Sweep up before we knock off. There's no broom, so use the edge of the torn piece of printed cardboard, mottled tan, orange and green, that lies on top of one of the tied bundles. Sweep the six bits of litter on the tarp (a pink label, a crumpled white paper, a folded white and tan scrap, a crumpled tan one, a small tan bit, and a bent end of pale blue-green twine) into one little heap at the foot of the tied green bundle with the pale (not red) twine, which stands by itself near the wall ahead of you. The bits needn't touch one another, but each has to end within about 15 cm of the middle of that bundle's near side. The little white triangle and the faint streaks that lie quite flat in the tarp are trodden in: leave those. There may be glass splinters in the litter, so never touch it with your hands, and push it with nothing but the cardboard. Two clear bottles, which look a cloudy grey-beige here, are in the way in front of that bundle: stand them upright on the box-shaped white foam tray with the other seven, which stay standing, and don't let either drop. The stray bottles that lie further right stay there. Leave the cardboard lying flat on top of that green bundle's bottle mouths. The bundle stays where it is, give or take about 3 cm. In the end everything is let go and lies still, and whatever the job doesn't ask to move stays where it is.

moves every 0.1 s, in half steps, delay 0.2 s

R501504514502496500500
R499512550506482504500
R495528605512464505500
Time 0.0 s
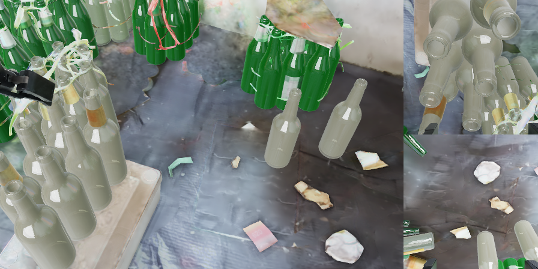C551 R597611331507588547401500515087 L429608357509586550401502514087

R483550666521440511500
R463576717529422512500
R433600753537406516500
R438586705533424512500
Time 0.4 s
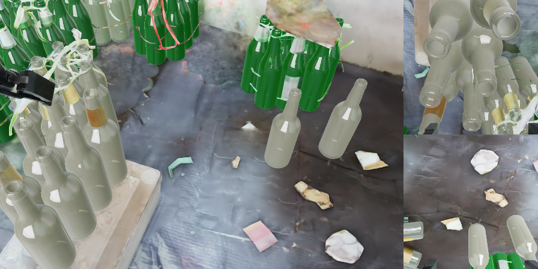C551 R596614344497585552400497498087 L429608357509586550401502514087

R408602709537418514500
R383614700541418515500
R400592655533434514500
R380604648535432516500
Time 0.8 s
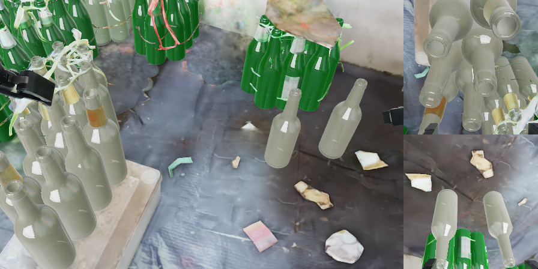C551 R588626371472576559407495463087 L429608357509586550401502514087

R370604629535436516500
R369602613535440516500
R386586586529452512500
R420560556521468509500
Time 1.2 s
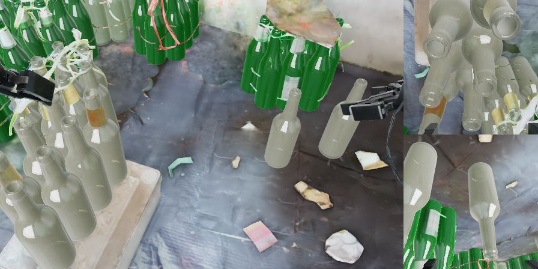C551 R574638389451565559422497438087 L429608356509586550401502514087

R450538531512480505500
R473520516506490504500
R484510507504494502500
R492506503
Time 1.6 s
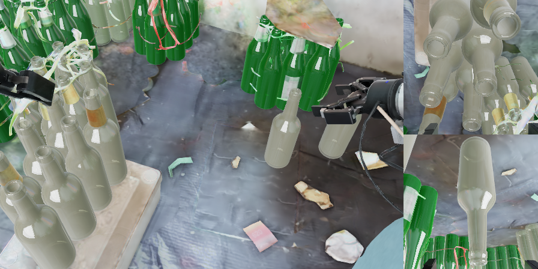C551 R565645396441558557430500428087 L429608356509586550401502514087

R494504500
R496502500
hold
hold
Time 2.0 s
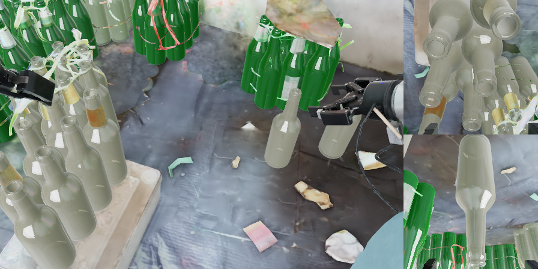C551 R564646396440557556431500427087 L429608356509586550401502514087

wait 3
R491512513
R467538542
R438564568
R431572573
R442556558
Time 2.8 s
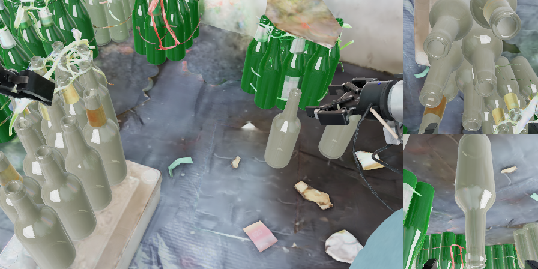C551 R561649399440557556432500427087 L429608356509586550401502514087

R461538539
R477522522
R491510511
R496504506
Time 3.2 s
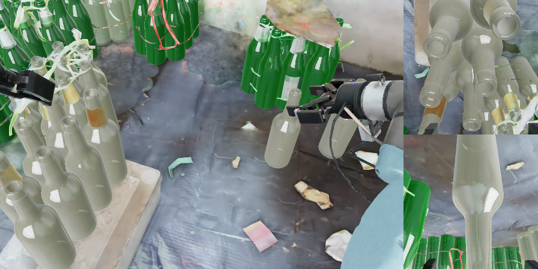C551 R555655406440557556432500427087 L429608356509586550401502514087

R498502504
hold
hold
hold
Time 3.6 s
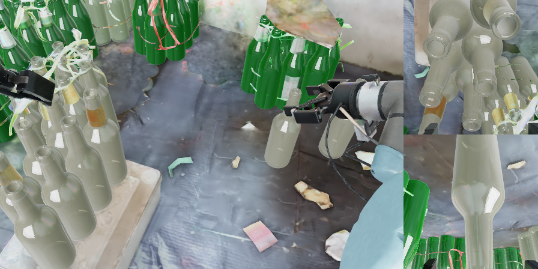C551 R554656406440557556431500427087 L429608356509586550401502514087

hold
hold
R502498500500500500460
R502498498500500500460
R502498498498500500460
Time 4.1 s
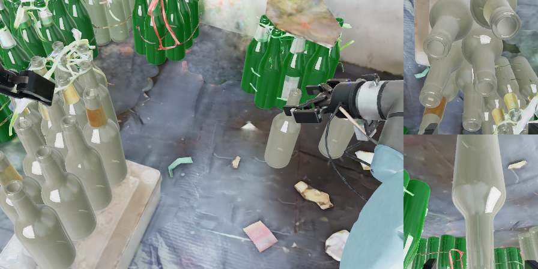C551 R554656406440557556431500427087 L429608356509586550401502514087

hold
R502496500500500500460
R502496500500502500460
R500498500500502500460
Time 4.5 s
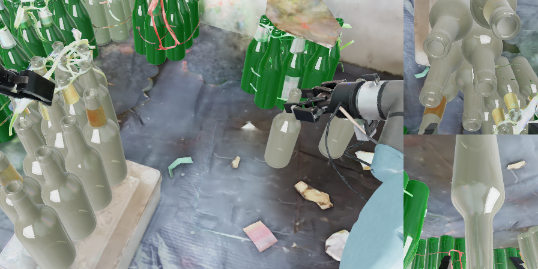C551 R554656406440557556432500427047 L429608356509586550401502514087

R500498500500502500460
R500470500500500500462
R498444500500500500471
R468420474500500500471
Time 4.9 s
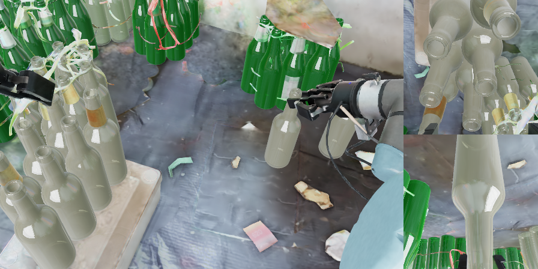C551 R554655406441558556431500428028 L429608356509586550401502514087

R438402450502500500471
R409396424
R387394407
R409422424
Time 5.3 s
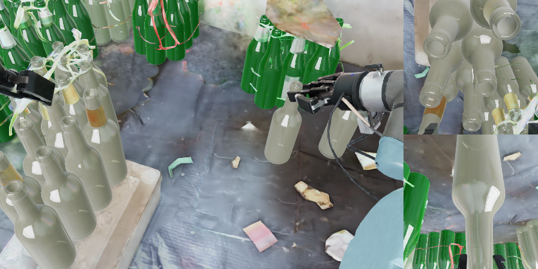C551 R550645403441557557431500428028 L429608356509586550401502514087

R404422420
R400420417
R389412407
R379404400
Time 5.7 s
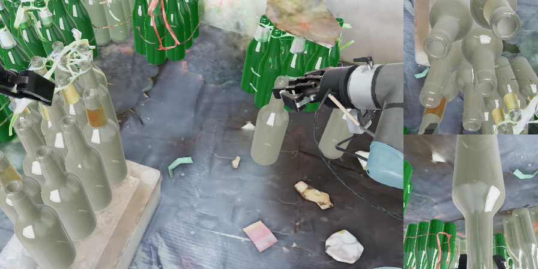C551 R539635393441557557431500428028 L429608356509586550401502514087

R404424420
R402422418
R400420415
R389412407
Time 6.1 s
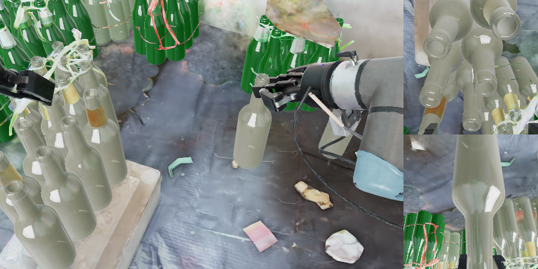C551 R526624383441557557431501428028 L429608356509586550401502514087

R381404398
R406424420
R404420418
R402416416
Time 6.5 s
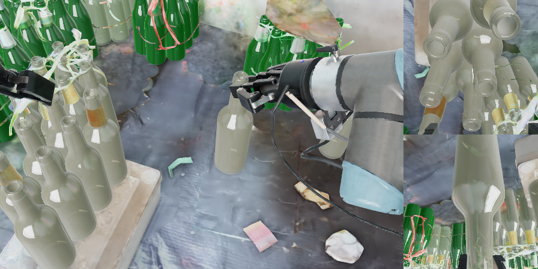C551 R513614372441557557431500428028 L429608356509586550401502514087

R421434433
R443452452
R466472470
R481486485
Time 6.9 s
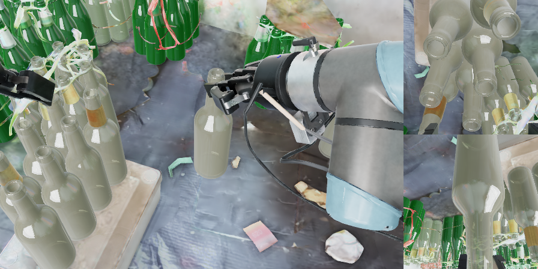C551 R503605363441557557431500428028 L429608356509586550401502514087

R489492493
R494496496
hold
hold
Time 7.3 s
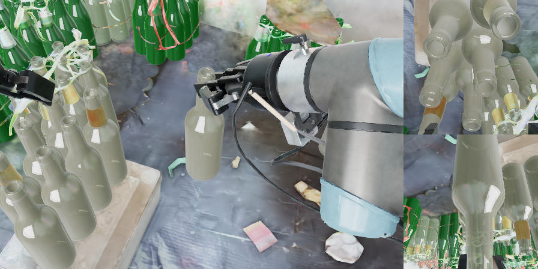C551 R501603361441557557431500428028 L429608356509586550401502514087

R502502504
R504502504
R504502504
R490508497498498500490
R454522479498494498490
R404540450498490498490
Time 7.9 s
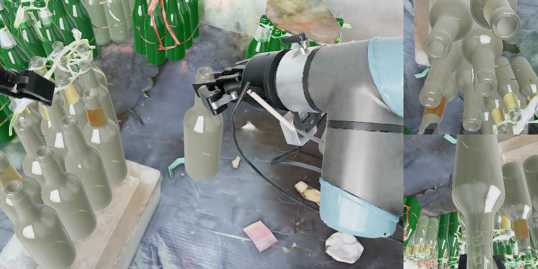C551 R500603361441557557431500428029 L429608356509586550401502514087

R352562414498486496490
R309578375498482496490
R340566391498484498490
R326570365500484498490
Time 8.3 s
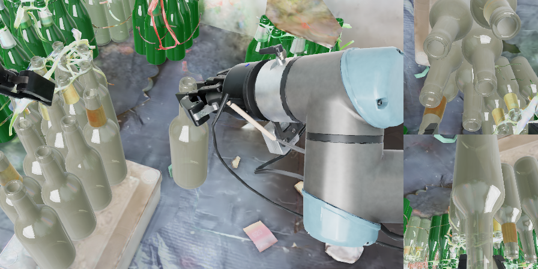C551 R488608355439558554434500425029 L429608356509586550401502514087

R327568345500482500490
R328568325500482502490
R368552357500486502490
R389544365500488504490
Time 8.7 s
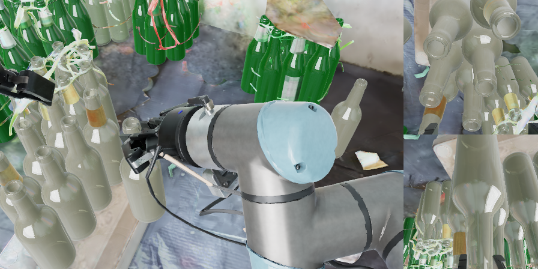C551 R467616338435559549440501420029 L429608356509586550401502514087

R421532395500492504490
R447522425500494504490
R467516452
R482510473
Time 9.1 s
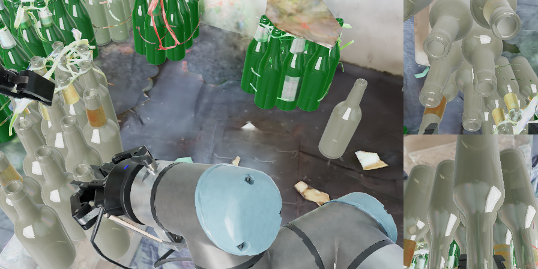C551 R454621323432558546444500417029 L429608356509586550401502514087

R491506487
R495504492
R498502496
hold
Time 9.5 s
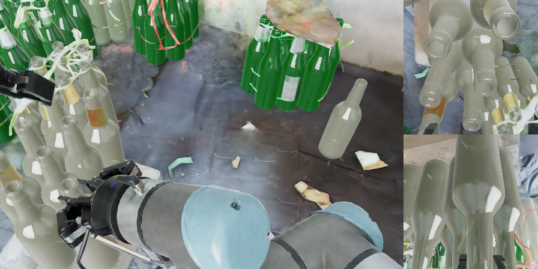C551 R452622320431557545445500416029 L429608356509586550401502514087

hold
R500502500
R502504500
R502506500
R500506500
R500508502
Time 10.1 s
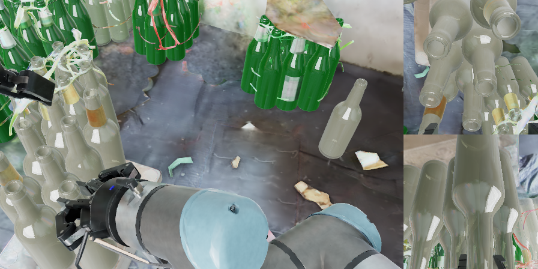C551 R452623320431557545445500417029 L429608356509586550401502514087

R500508502
R500508502
R500508500
R500508500
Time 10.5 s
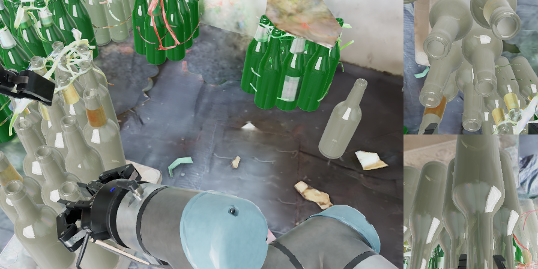C551 R452624320431557545445500417029 L429608356509586550401502514087

R500508500
R500508500
R500508502
R500508502
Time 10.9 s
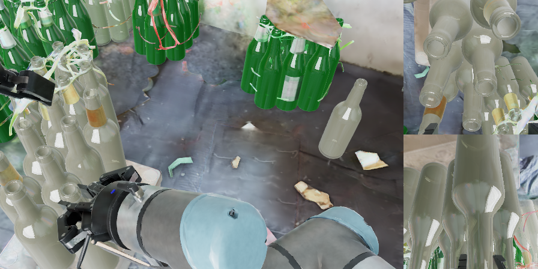C551 R452624320431557545445500417029 L429608356509586550401502514087

R500500500
hold
R500498500
R500496500
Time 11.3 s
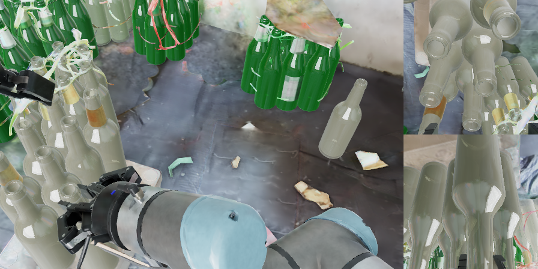C551 R452624320431557545445500417029 L429608356509586550401502514087

R500494500
R500492500
R500492500
R500492500
R500492502
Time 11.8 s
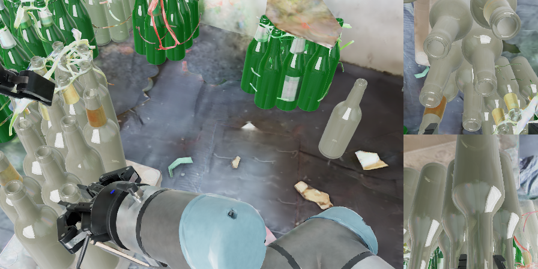C551 R452624320431557545445499417029 L429608356509586550401502514087

R500494502502500502540
R500494502502500502540
R500496500502500500540
R502498500500500500540
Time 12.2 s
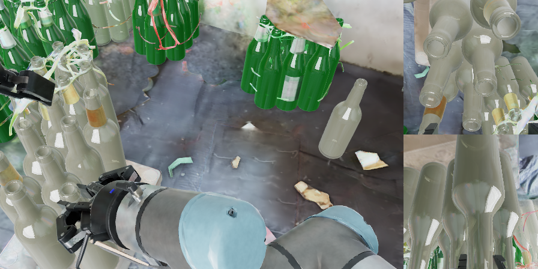C551 R452624320431557545445500417029 L429608356509586550401502514087

R527480484500500500540
R552460466500500500538
R575440451500500500524
R592430440498500500519
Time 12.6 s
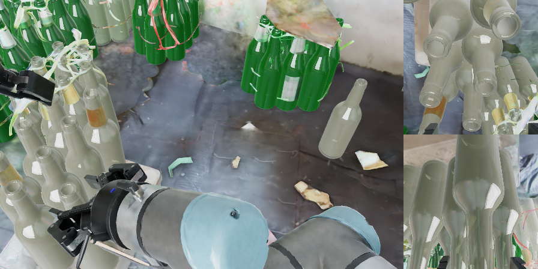C551 R453622319431556546445500417068 L429608356509586550401502514087

R582430472498500500515
R567434507
R551438543
R541436567
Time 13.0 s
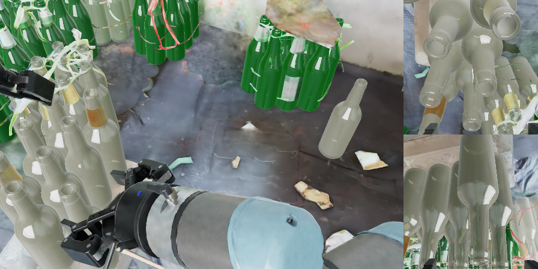C551 R463613314431556545445500417087 L429608356509586550401502514087

R528454558
R519468543
R510484525
R505494514
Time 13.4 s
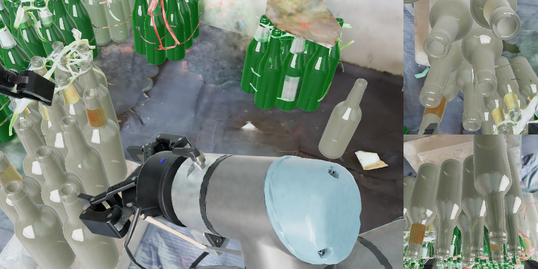C551 R468606321431556545445500417087 L429608356509586550401502514087

R502500506
R500502504
hold
hold
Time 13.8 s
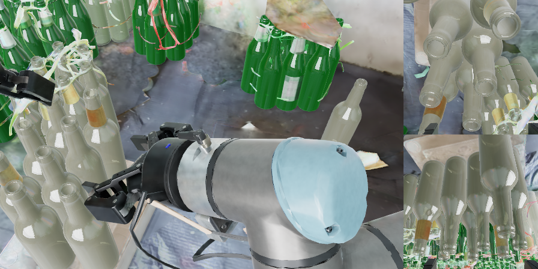C551 R468605322431556545445499417087 L429608356509586550401502514087

R509506521498506498500
R541516577494520494500
R595534660487544491500
R669556749481570487500
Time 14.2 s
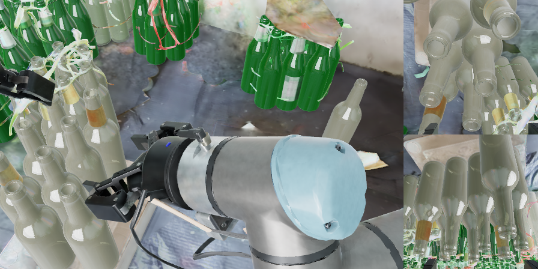C551 R469605324432557546444499417087 L429608356509586550401502514087

R655550718483562489500
R623538664487548493500
R680552698483560491500
R643542651488548495500
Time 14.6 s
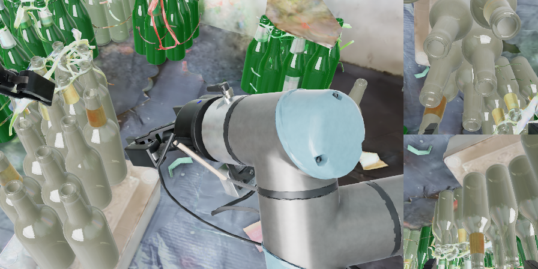C551 R485611349447563556426497433087 L429608356509586550401502514087

R739568712481572491500
R698556665485558493500
R655544624488544495500
R733564651483562493500
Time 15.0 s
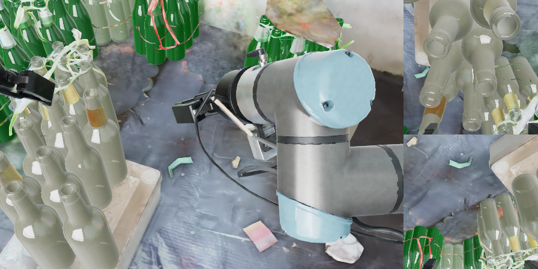C551 R506617371463569562412496452087 L429608356509586550401502514087

R686552614488548495500
R789580647481572493500
R734564610485558493500
R807584615481572493500
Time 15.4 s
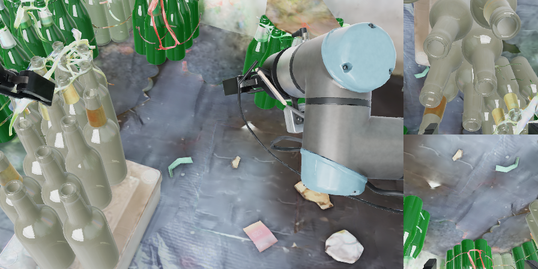C551 R530624387479573565404496473087 L429608356509586550401502514087

R736566580486556495500
R780578575484564495500
R710560550488548497500
R721562541486550495500
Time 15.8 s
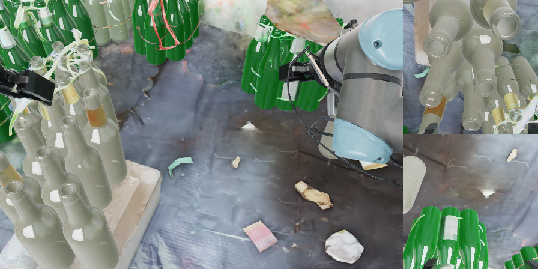C551 R562633400498578562400497500087 L429608356509586550401502514087

R686552527490540497500
R637538517492530497500
R589526508494520498500
R548514503498510498500
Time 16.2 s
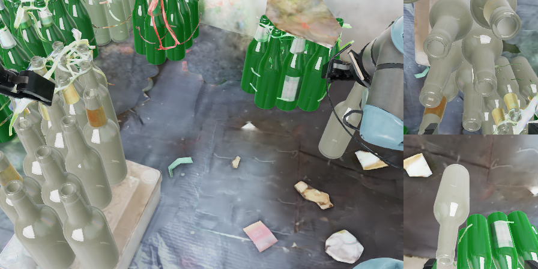C551 R587640405510581557402499519087 L429608356509586550401502514087

R524506500
R510502499
R504500500
hold
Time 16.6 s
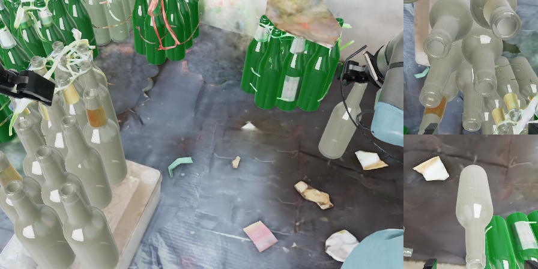C551 R592642405513582556403500523087 L429608356509586550401502514087

hold
hold
hold
hold
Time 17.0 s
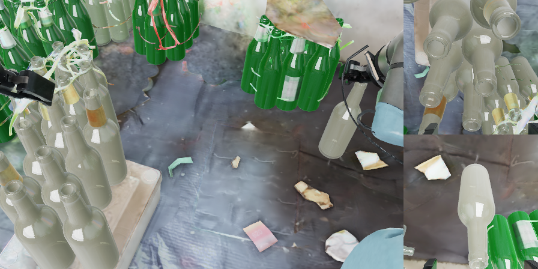C551 R593642405514582556403500523087 L429608356509586550401502514087

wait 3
R506526524
R514582561
R520612581
R517600571
R512572551
R508542530
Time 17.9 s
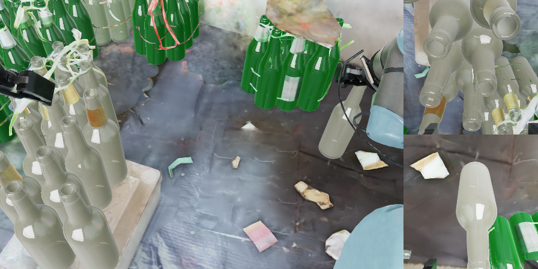C551 R594651411513582556403500523087 L429608356509586550401502514087

R505520516
R503510508
R502504504
hold
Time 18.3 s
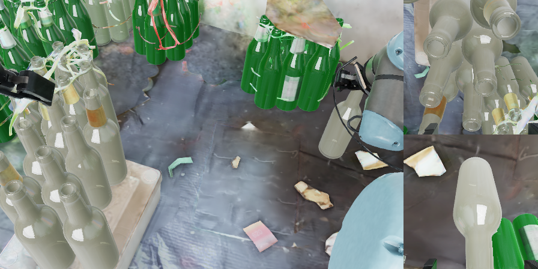C551 R595656415513582556403500523087 L429608356509586550401502514087

hold
hold
hold
R500498500500500500460
R500498500500500500460
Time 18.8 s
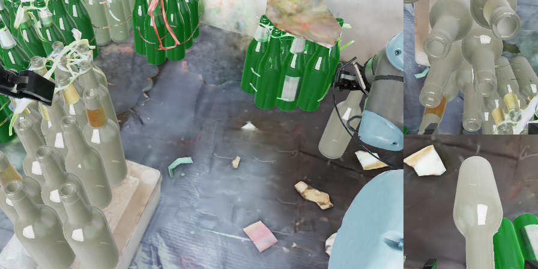C551 R595657415513582556403500523087 L429608356509586550401502514087

R500498500500500500460
hold
R500498498500500500460
R500498498500500500460
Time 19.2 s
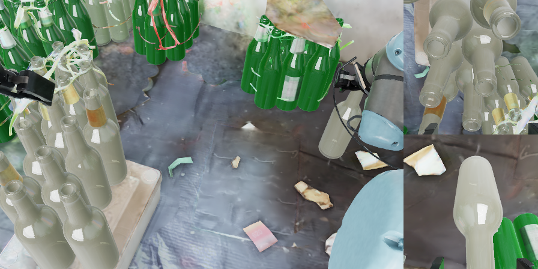C551 R595656415513582556403500523060 L429608356509586550401502514087

R500498500500500500460
R500498500500500500460
R500470500500500500462
R500440500500500500472
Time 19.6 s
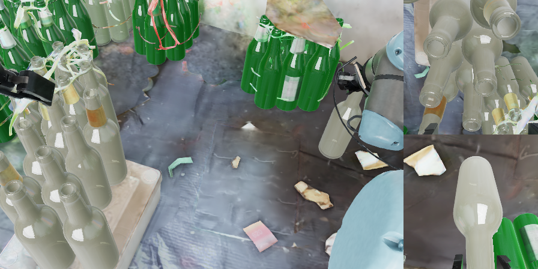C551 R595656415513582556403500523028 L429608356509586550401502514087

R465416482496486500472
R429400463494470498472
R394394445490456499490
R371392433490446497490
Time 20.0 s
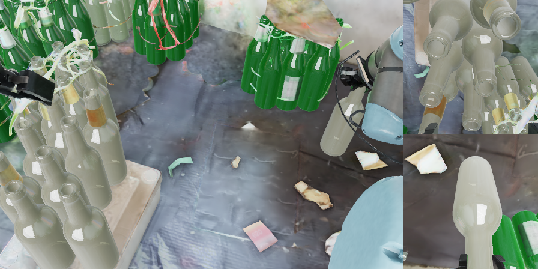C551 R593650414512582555402501521028 L429608356509586550401502514087

R394418445492456497490
R390418441492454497490
R386416438492452497490
R373408432492446499490
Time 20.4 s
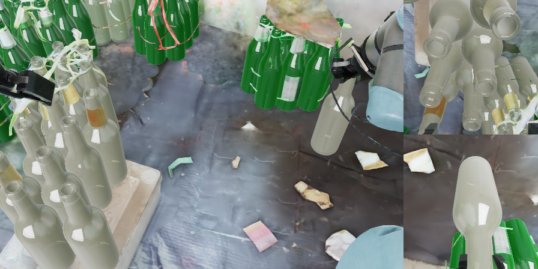C551 R580638407502585553400502501028 L429608356509586550401502514087

R361400427492440499490
R390420443494452498490
R388418439494452498490
R384416438494450498490
